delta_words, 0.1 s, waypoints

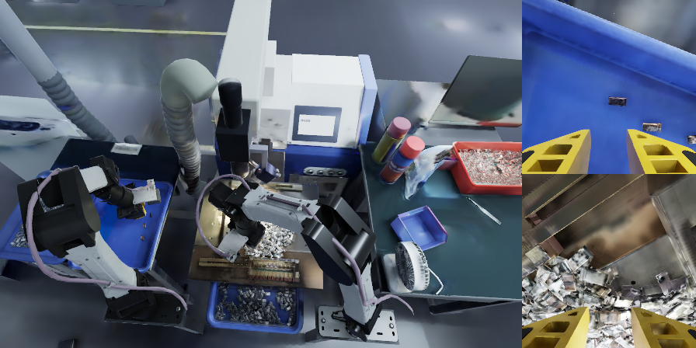R -35 792 291, 1 100 -1, -82 1 57, 27. L -394 834 409, 19 97 15, 31 9 -95, 22. Camera 872, 1 84 55, 100 -1 0

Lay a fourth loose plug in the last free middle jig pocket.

R right 2 down 2 away 1 tipaway 0 close 1 L up 7 near 2 tipaway 1 close 1
